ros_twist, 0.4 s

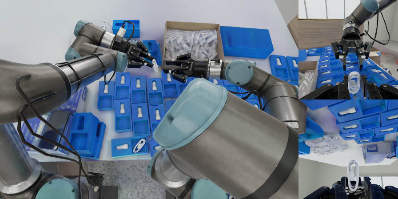R 487 -127 226, 29 91 -30, -95 31 0, 37. L 509 -61 229, -30 -90 -30, -95 32 0, 27. Camera 24 -38 849, 44 -2 -90, -1 -100 1

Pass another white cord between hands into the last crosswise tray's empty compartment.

right_twist: {linear: {x: 0.019, y: 0.058, z: -0.023}, angular: {x: 0.00, y: 0.00, z: 0.00}}
right_gripper: {position: 0.042}
left_twist: {linear: {x: 0.000, y: 0.000, z: 0.000}, angular: {x: 0.00, y: 0.00, z: 0.00}}
left_gripper: {position: 0.000}
